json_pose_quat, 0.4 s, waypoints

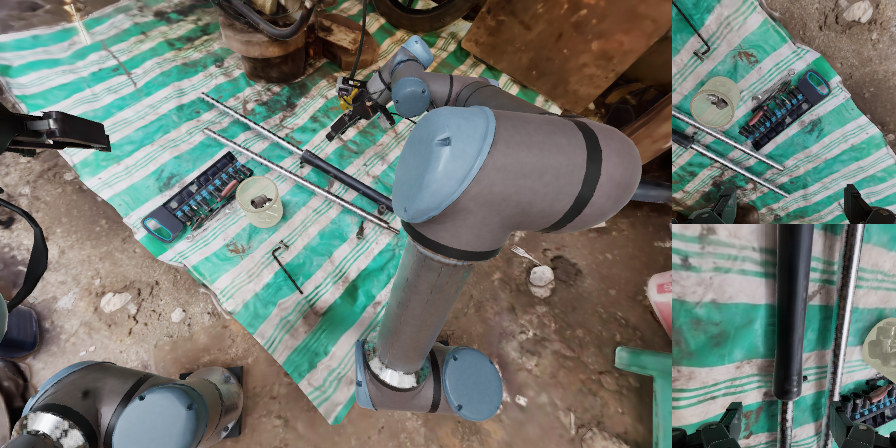R 666 -92 130, -1 59 -81, -69 58 43, 72. L 373 324 447, 51 1 -86, -1 100 0, 88. Camera 82 11 766, 41 -11 -91, -11 -99 7
{"right": {"position": [0.666, -0.092, 0.130], "rotation": [0.113, -0.357, 0.881, 0.291], "gripper": 0.072}, "left": {"position": [0.373, 0.324, 0.447], "rotation": [0.265, -0.006, 0.964, 0.001], "gripper": 0.088}}

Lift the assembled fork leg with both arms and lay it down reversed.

{"right": {"position": [0.656, -0.021, 0.104], "rotation": [0.101, -0.345, 0.870, 0.336]}}
